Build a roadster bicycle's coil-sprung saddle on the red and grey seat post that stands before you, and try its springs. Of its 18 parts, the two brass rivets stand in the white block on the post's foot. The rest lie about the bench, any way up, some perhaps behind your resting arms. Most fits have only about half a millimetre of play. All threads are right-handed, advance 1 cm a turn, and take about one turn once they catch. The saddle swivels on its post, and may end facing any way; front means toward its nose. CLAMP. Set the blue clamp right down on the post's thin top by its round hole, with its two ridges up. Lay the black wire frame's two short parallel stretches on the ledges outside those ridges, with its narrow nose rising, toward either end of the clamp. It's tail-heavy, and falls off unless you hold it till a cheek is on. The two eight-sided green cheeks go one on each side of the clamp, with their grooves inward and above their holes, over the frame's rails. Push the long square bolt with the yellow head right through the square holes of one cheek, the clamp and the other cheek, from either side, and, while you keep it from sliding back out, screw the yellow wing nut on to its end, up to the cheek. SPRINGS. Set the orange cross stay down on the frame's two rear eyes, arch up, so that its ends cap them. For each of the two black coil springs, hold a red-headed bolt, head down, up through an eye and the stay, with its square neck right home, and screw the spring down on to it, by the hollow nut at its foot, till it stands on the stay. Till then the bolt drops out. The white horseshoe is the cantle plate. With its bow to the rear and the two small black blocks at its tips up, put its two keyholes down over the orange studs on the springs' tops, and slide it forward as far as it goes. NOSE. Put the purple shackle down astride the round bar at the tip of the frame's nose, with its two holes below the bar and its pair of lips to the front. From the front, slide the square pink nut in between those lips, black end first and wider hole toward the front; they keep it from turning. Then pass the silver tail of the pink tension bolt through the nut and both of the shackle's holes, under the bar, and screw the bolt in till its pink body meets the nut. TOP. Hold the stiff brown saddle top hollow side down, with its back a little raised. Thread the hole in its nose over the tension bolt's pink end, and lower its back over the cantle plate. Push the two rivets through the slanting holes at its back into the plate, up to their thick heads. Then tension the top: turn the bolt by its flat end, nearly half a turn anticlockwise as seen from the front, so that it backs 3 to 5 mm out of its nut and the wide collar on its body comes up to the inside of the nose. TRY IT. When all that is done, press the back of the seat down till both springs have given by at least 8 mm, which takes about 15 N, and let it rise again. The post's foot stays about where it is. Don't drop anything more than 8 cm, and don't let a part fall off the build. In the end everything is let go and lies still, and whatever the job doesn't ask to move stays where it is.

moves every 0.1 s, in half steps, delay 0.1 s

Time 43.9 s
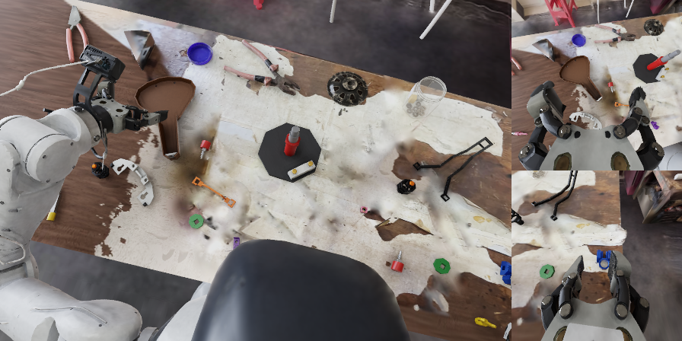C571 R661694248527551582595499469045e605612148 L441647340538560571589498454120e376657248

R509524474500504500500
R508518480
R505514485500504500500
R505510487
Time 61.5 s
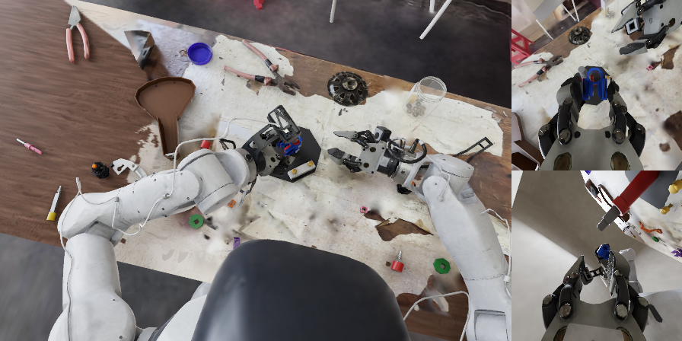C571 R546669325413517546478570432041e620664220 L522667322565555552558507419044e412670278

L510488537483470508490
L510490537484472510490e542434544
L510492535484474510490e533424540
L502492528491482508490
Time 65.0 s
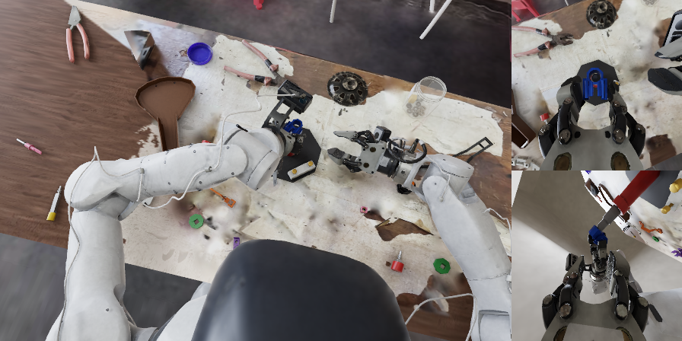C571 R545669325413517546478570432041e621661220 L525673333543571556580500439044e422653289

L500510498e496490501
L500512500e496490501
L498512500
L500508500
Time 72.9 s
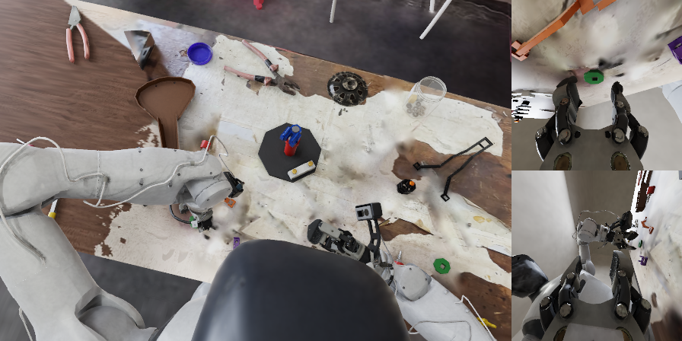C571 R534679277418472550475596511053e626659188 L461710285478596485555500417056e408609282

L498510500
L498510500e513490501
L496512501e515488501
L495510503
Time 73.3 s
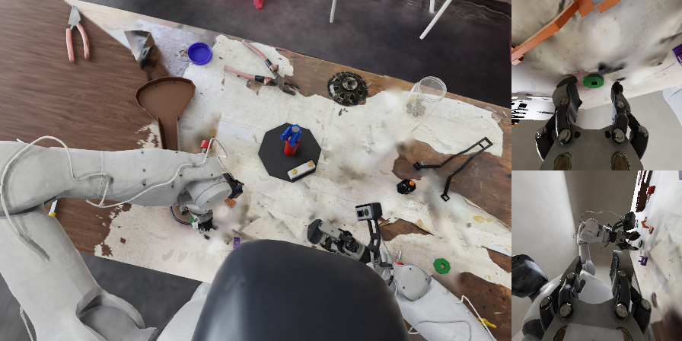C571 R534679277418472550475596511053e626659188 L461713284478596485556500417056e409609282

L496510501
L498508500
L498506500500498500460
L498502500500498500460
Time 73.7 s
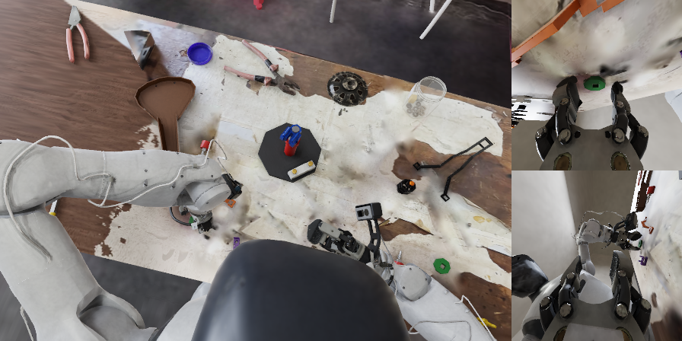C571 R534679277418472550475596511053e626659188 L460714284478596485556500417050e410609282

L498502500500498502460
L498502500500500502464
L498500500500500500464
L498500500500500500464
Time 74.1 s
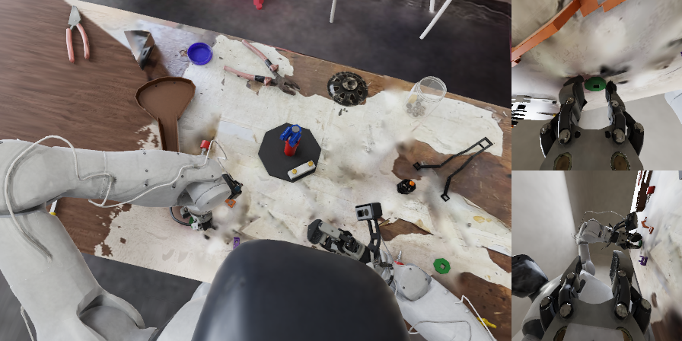C571 R534679277418472550475596511053e626660189 L460715284478596485556500417036e410609282

L500502500
L500502500
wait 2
R477492515 L500480500
R451484531 L500460500
R440472535 L503448505
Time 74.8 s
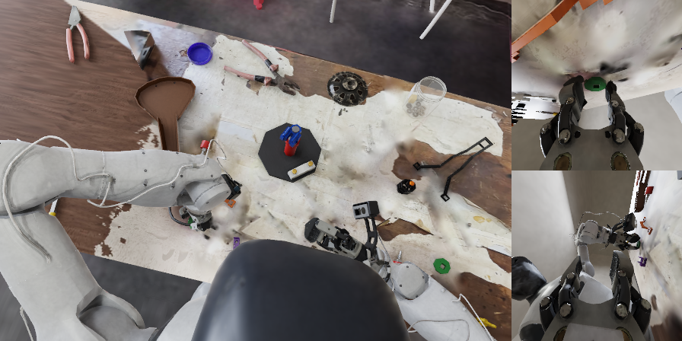C571 R531679279418474550476596510053e625662190 L460713284477596484557500418036e409608282

R465480520 L518442506502506489490
R489488506 L530436506504510481490
R500496502 L544448507506514472490e471476469
L552462505507518468490e472486473
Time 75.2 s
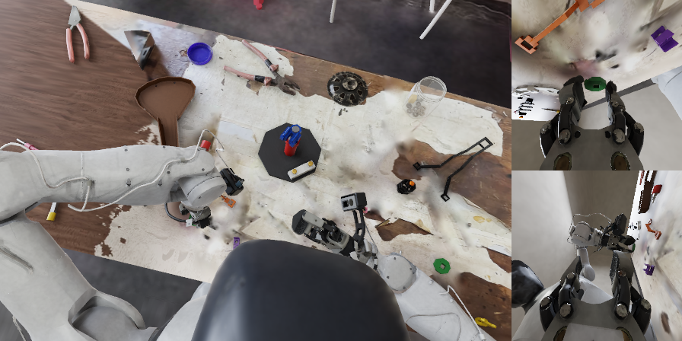C571 R525677283418473550475596511053e624667194 L464702285485598486552496415036e404604277

L550470506507520468490
L554470505507520466490
L554470505507520466490
L554470503507520466490
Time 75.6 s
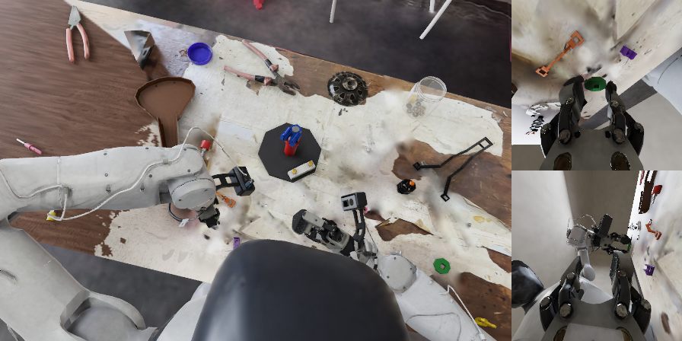C571 R525676283418473550475596511053e624667194 L476695285510599491535488407036e398604272

L554470503507518464490
L552470503507518464490
L551472501505520466490
L553472501505520466490
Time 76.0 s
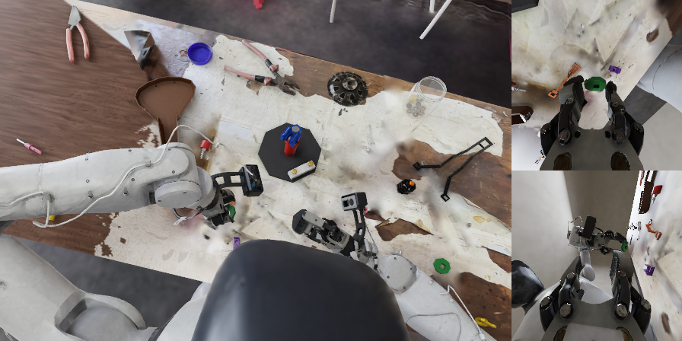C571 R525676283418473550475596511053e624667194 L485690286532595493520486403036e393608270

L552472503505518466490e481532498
L550472506505518466490e484534499
L552472503505518466490
L552472503505518466490
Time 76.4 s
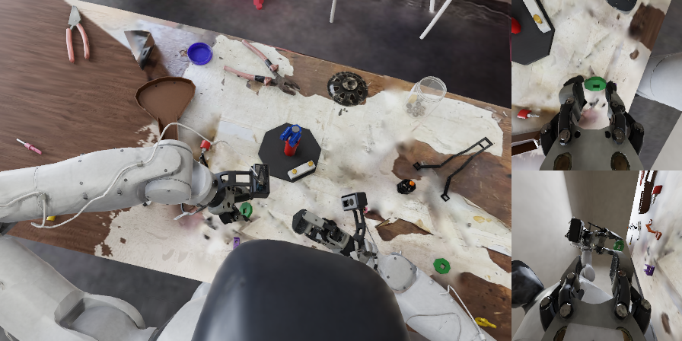C571 R525676283418473550475596511053e624667194 L496684286553585490502487401036e390613270

L552472503505518466490
L550472504505518466490
L527484502504510481490
L525488503503510485490
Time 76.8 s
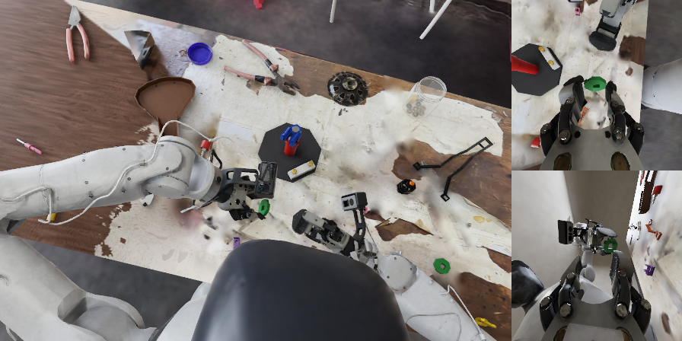C571 R525676283418473550475596511053e624667194 L506679286569571485487492401036e390616271

L533482503504512479490
L531484503502512479490e507522513
L517490503502506489490
L515492503502504491490
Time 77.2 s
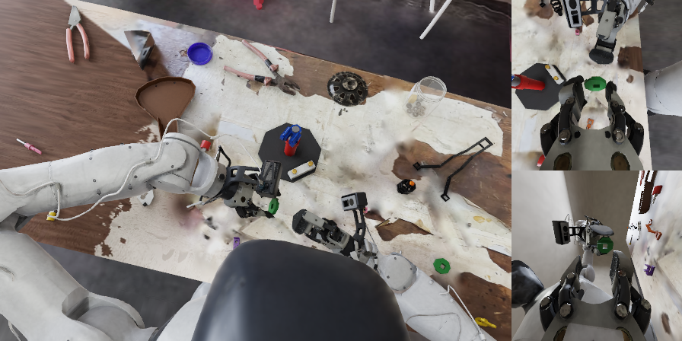C571 R525676283418473550475596511053e624667194 L511676287576562481478497402036e391619273

L516488501502506489490
L516490501500506490490
L515492503502506491490
L513494501502504491490
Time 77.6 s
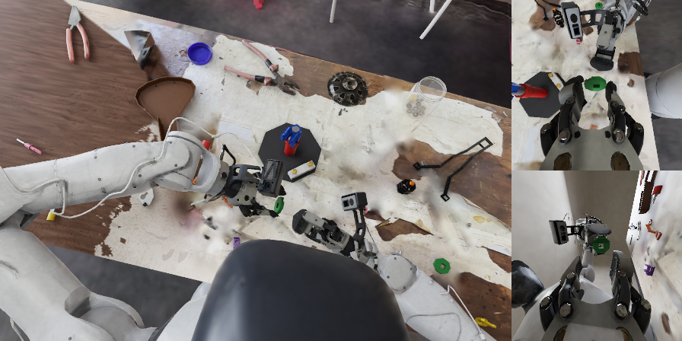C571 R525676283418473550475596511053e624667194 L514674287579557479474499403036e392620274

L511492502500504492490
L511492502501504494490
L511492502503504493490
L506496501
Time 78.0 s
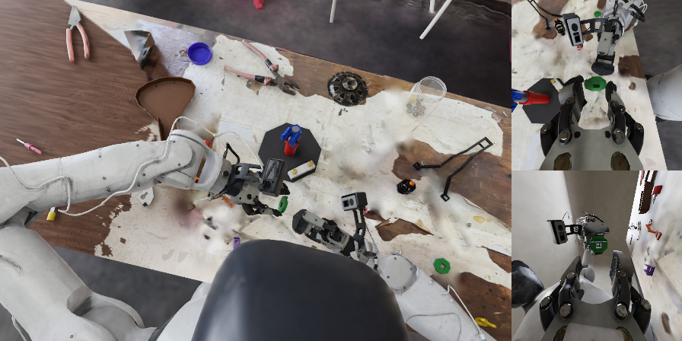C571 R525676283418473550475596511053e624667194 L516673287582553477472502404036e393621275

hold
hold
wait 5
R484496510
R473492516
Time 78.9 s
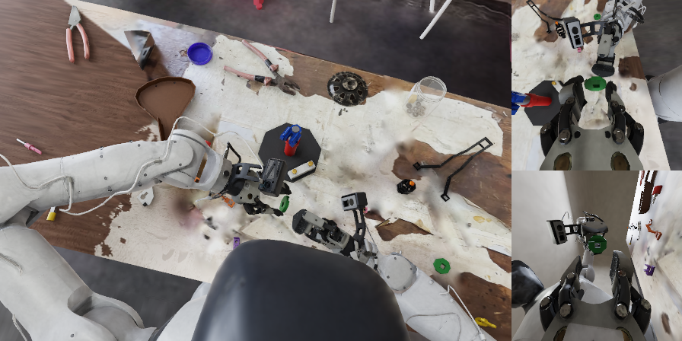C571 R525676283418473550475596511053e624667194 L517673287582552476471503404036e393622276

R470490515
R476492513
R480494510
R484496510
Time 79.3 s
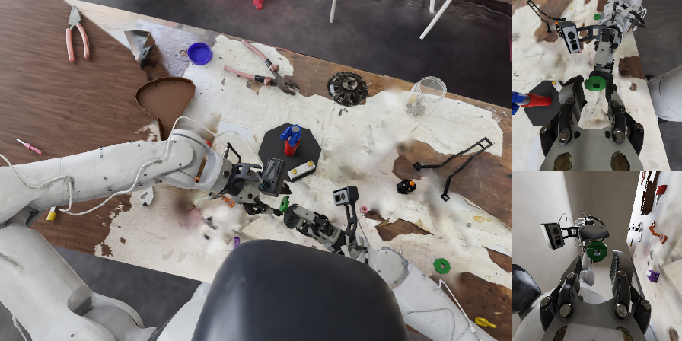C571 R519674286418472550475596511053e622671197 L517673287582552476471503404036e393622276

R490498508
R490500508
R490500508
R487498507
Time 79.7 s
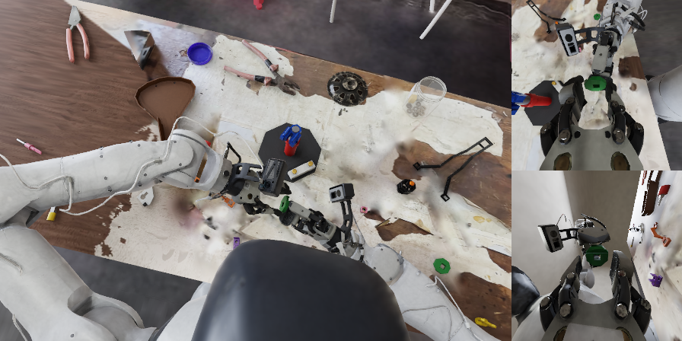C571 R517674288418472550474596511053e621673199 L517673287582552476471503404036e393622276

R489500506
R495502503500500498460
R498504500498500498460
R500502500500500500460
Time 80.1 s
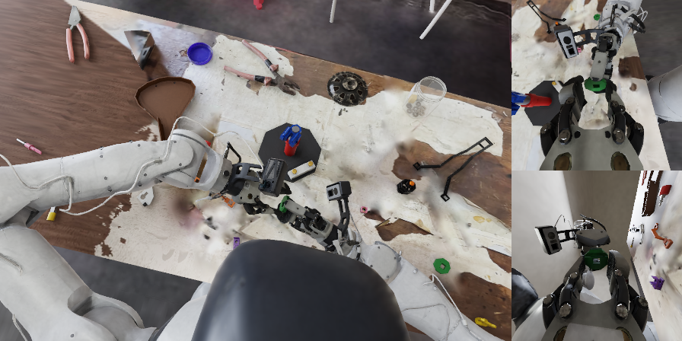C571 R516673289418473550475596511040e620674200 L517673287582552476471503404036e393622276

R500502500500500500460
R500502500500500500460
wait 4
L500500500500500500514
L500500500500500500514
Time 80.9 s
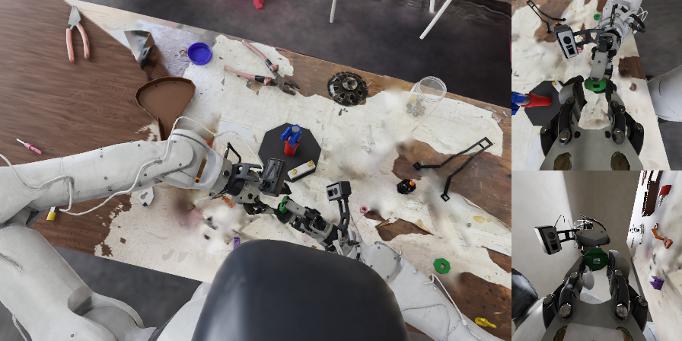C571 R516673289418473550475596511040e620674200 L517673287582552476471503404037e393622276

L500500500500500500512
hold
hold
hold
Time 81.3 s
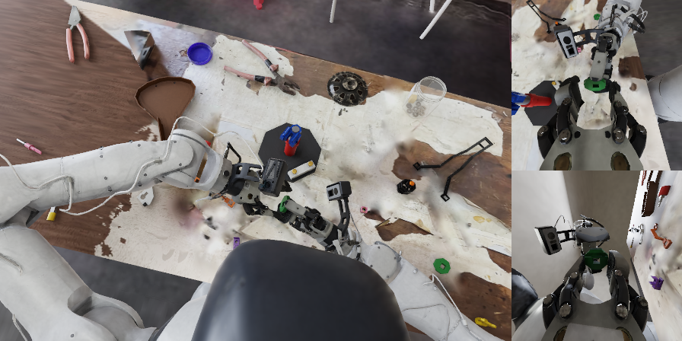C571 R516673289418473550475596511040e620674200 L517673287582552476471503404049e392622275

hold
L481486506
L459474511
L451466519
L450464517
L472478510
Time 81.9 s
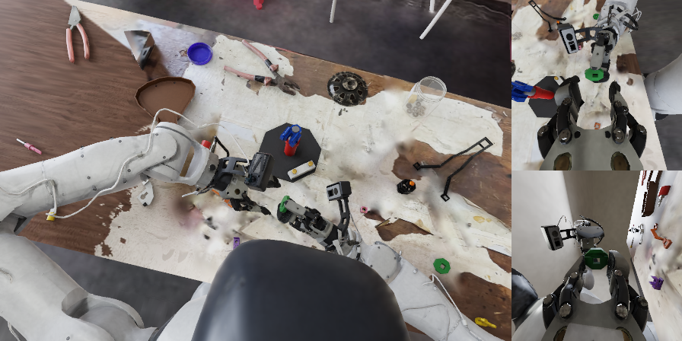C571 R516673289418473550475596511040e620674200 L509668289582552475470502405049e388621271

L491492508
hold
hold
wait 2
R502500500507504494490 L471504498498490498485
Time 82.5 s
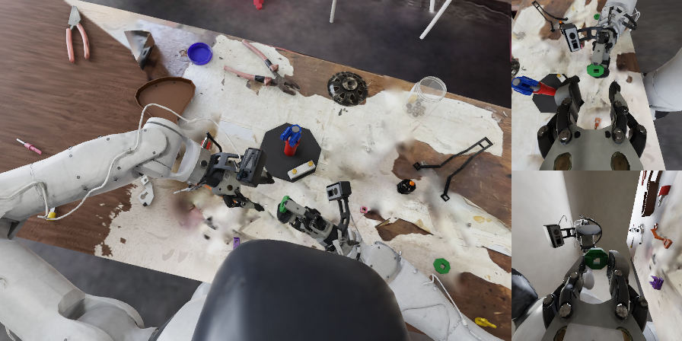C571 R516673289418473550475596511040e620674200 L507667290582552476471502404049e385622268

R506500499516506488490 L442512498495480497485
R510500500517508486490 L430516497493474497490
R509500502510506492490 L456510495495484497500
R506498501511506494490 L456508493495484497500
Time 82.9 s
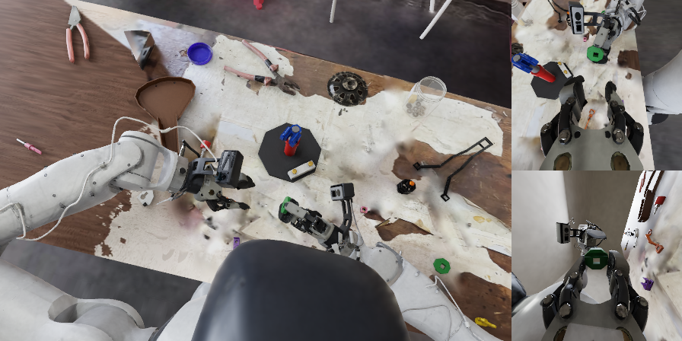C571 R516674288418474551483596521040e621673199 L496669290585550486483500401035e377626257

R508500500516508488490 L441514494495480497500
R511500502518508488490 L430516497493476497500
R507500503511504494490 L456510495495484497500
R507500503510506492490 L458510495495484497500
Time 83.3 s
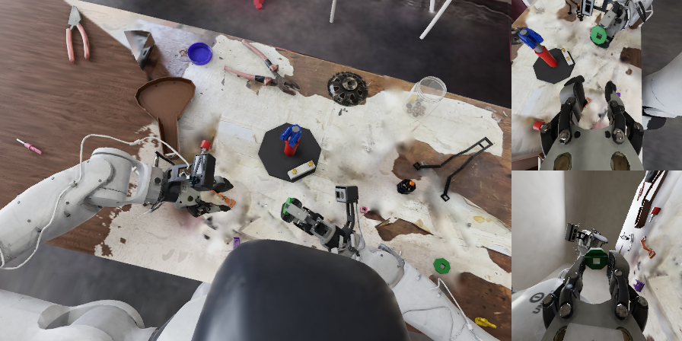C571 R518673288418474551490594532040e621672198 L485671290587548496497497400034e370632242

R511502502516508488490 L443514494495480497500
R511500502518508488490 L429518495493476497500
R507500503510506492490 L456512493496484499500
R508498500512506491490 L456512495496484499500e499502437
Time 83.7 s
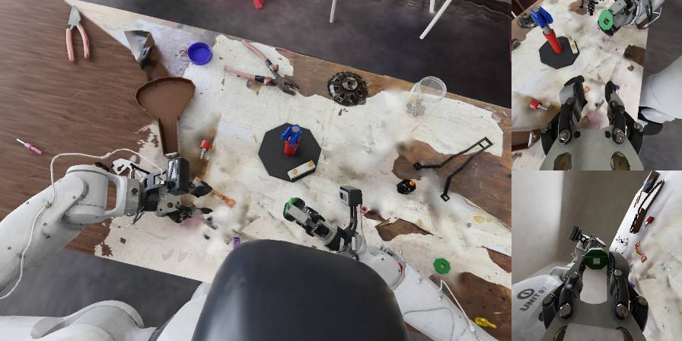C571 R519674288418475552499591542040e622671198 L474674289588547506510494401034e367638225

R508500500518508488490 L441514494494480499500e503500420
R511500502518508488490 L427520495492474502500
R506498501511504494490 L454510498496484501500
R509498502510506492490 L456510497496484501500
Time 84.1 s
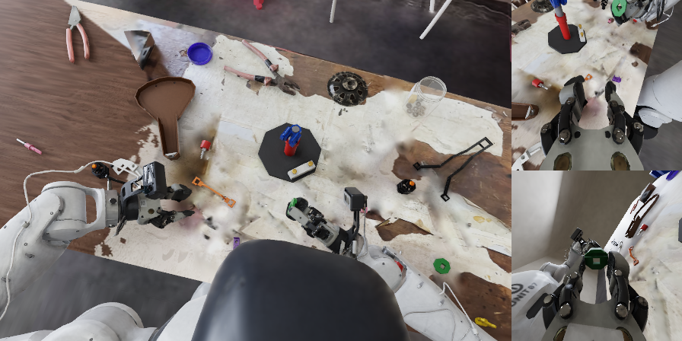C571 R520674288419476553508585551040e622670196 L463677288586547517524491403034e368639210

R509500502516508488490 L440514497496478501500
R510500500518508488490 L429518495494474501500
R506500501511504494490 L456512495496484501500e513484456
R507498503510506492490 L456510495496486501500e514480460
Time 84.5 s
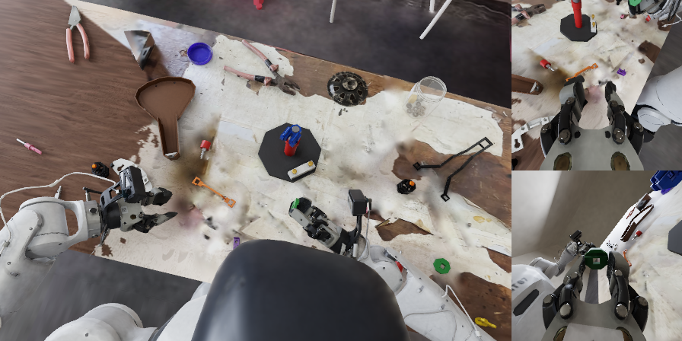C571 R521674287419476554516579560040e623669195 L451679288583548528538488408034e372640197

R511500502518508488490 L440516495495480503500
R510500500520508488490 L424518498495474503500
R509500502511506494490 L453512498496484501500
R509500504510506492490 L453512498497484503500
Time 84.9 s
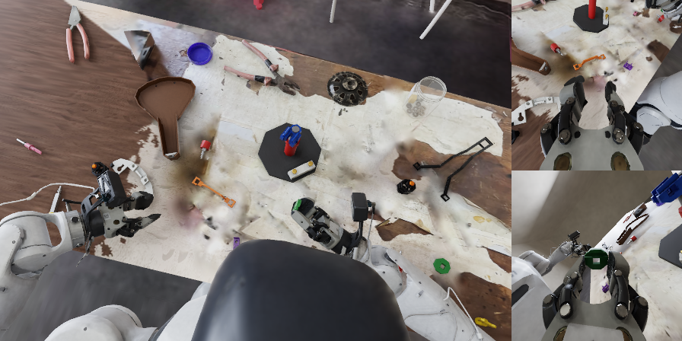C571 R523674287420476554524570567040e623668194 L440681287578550537549486414034e376637188

R509500502516508488490 L438516497495478503500e521476465
R510500500518508488490 L423520496493474506500e523470462
R506500501510504492490 L450514496495484503500
R509498502510506492490 L451512498497484503500
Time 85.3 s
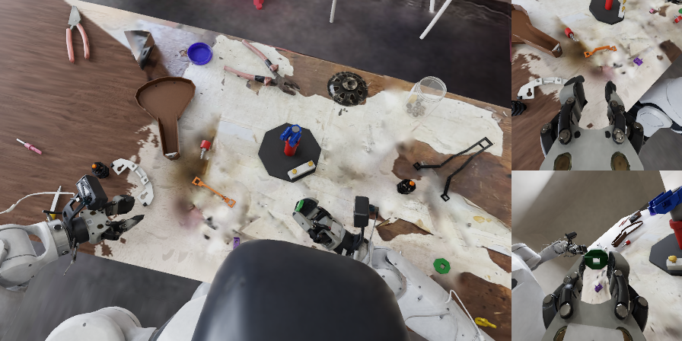C571 R524674287420476555532561573040e623668193 L429684287572553546561484422034e379634182

R509498502518508488490 L438514497495478505500
R510500500520508488490 L425518496493474508500
R508500500511506494490 L453512498495484505500
R509500502511506494490 L451512498497484505500e508478490
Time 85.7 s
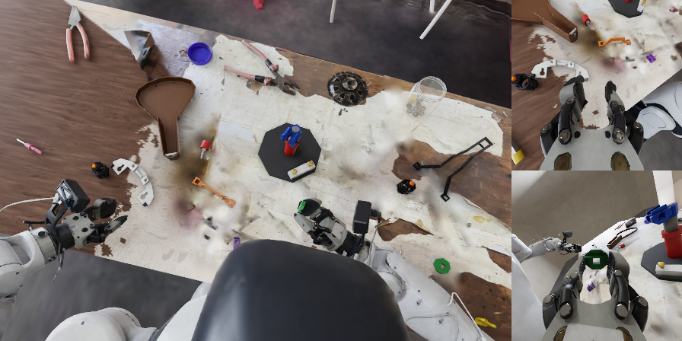C571 R525674286421476556540550577040e624667193 L418687286563557553571484432034e383632177

R509498502516506488490 L438514497495480505500e512474487
R511500502517508486490 L423520494493476506500
R509500502513506493490 L450512496495484505500
R506498501511506494490 L452512496495484505500
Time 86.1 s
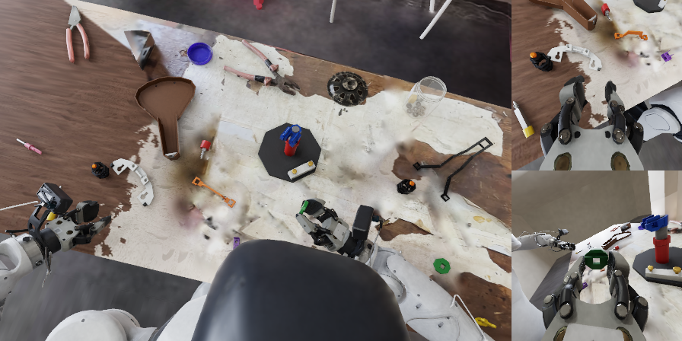C571 R526674286421476557546538580040e624666192 L406690286554560559580485442034e385629175

R509500502516508488490 L438514495495480507500
R510498500520508488490 L423518494494476510500
R508498500511506494490 L452512496495484505500e504480499
R509500502510506492490 L452512496497484505500e502478500
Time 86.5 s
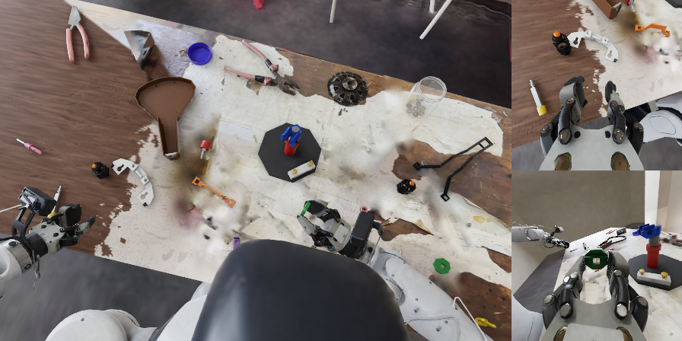C571 R528674286422476558552526581040e624665191 L395692286543564564588487454034e386628173

R508498500516506488490 L438516495495480507500
R510498500520508488490 L425518494494476510500
R508500500513506493490 L452512494495484507500
R506500501511506494490 L454512494495486507500
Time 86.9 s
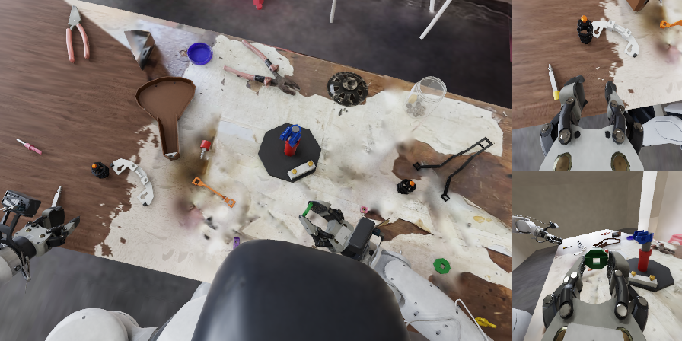C571 R529674286423475558557513581040e625664190 L383695285531568567594491466034e387625173

R509500502516508488490 L438516495493480508500
R511500502518506488490 L429518495494478510500
R508498500510504492490 L454512496495486507500
R507500503503504497490 L464510495495490505500
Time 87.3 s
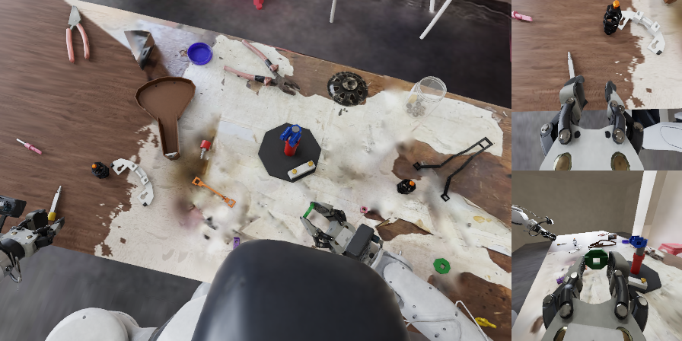C571 R530674285423475559561501580040e625664190 L372698285518571568598495479034e387625173

L465510497497488505500
L465508497497488505500
L472508496497492503500
L477506499498494502500
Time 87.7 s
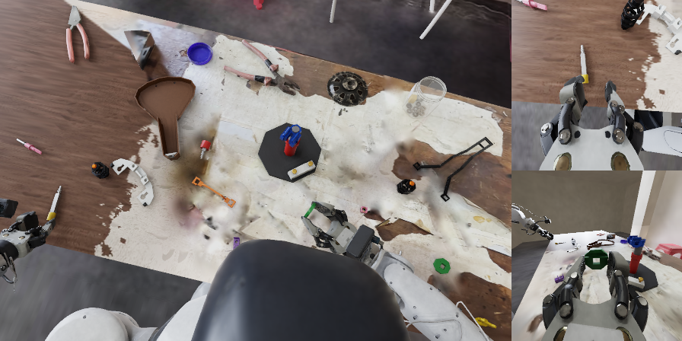C571 R530674285423475559561499579040e625663190 L365699284511573567599498486034e386625174

L481506498498494502500
L485504499
L486504501498496502500
L488504501
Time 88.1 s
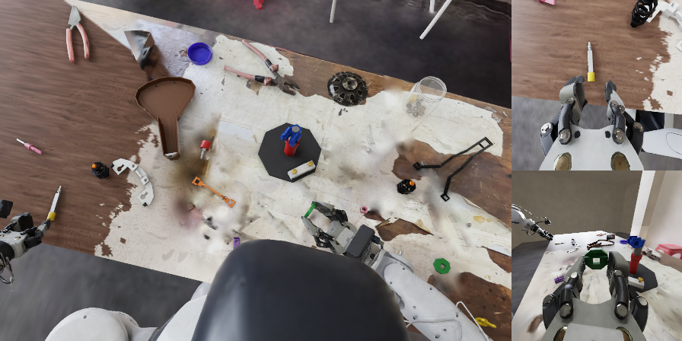C571 R530674285424475559562499579040e625663190 L361700284508574567599499490034e386625174

L487504499498496502500
L487502499
L494502499
hold
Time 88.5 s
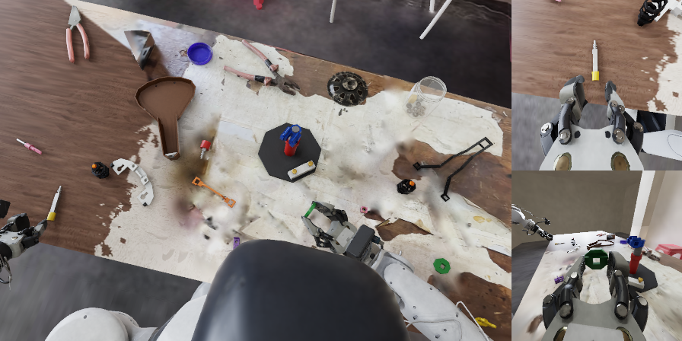C571 R530674285424475559562499579040e625664190 L359701284505574567600500492034e385625175

hold
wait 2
L501518506500496500500
L502534510
L506534509
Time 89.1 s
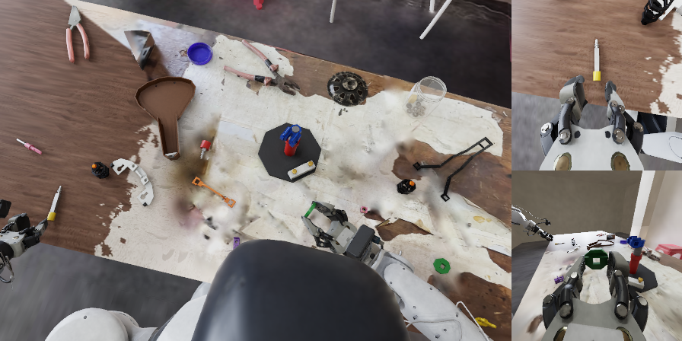C571 R530674285424475559562499579040e625664190 L358703284504575567600501494034e385626175

L502528510500498500500
L500522510
L502518510
L499514506
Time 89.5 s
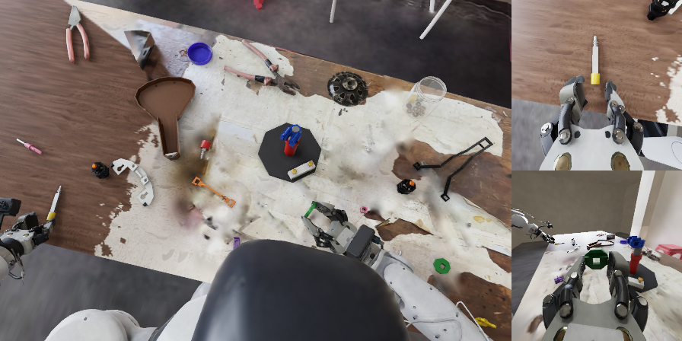C571 R530674285424475559562499579040e625664190 L359709286503575566600501494034e382628178

L499512506
L500510508
L500508510
L500508508
